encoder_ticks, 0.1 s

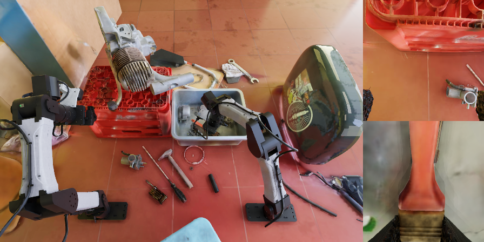R joints 29 129 102 -59 -2 -25, 389 -128 28, 4 6 -100, 80 -60 -1, 34. L joints 12 77 99 -84 7 10, 274 390 316, 48 -3 -88, 0 -100 3, 94. Camera -142 7 937, 54 2 -84, 1 -100 -1
2377,3519,3208,1382,2022,1768,34,2182,2919,3170,1091,2130,2159,94

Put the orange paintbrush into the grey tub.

2378,3517,3204,1383,2022,1769,46,2182,2919,3170,1091,2130,2159,94
